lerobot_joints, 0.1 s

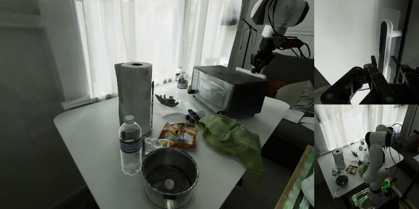R joints -9 12 -40 -122 17 138 -38, 403 -437 226, 12 -5 -99, 36 93 -1, 30. Camera 105 493 419, 69 -57 -45, -63 -78 3
{"j1.pos": -9.2, "j2.pos": 11.8, "j3.pos": -40.0, "j4.pos": -121.7, "j5.pos": 16.8, "j6.pos": 138.0, "j7.pos": -38.2, "grip.pos": 34}

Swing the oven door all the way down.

{"j1.pos": -9.3, "j2.pos": 12.3, "j3.pos": -39.7, "j4.pos": -123.0, "j5.pos": 18.5, "j6.pos": 139.5, "j7.pos": -39.4, "grip.pos": 35}
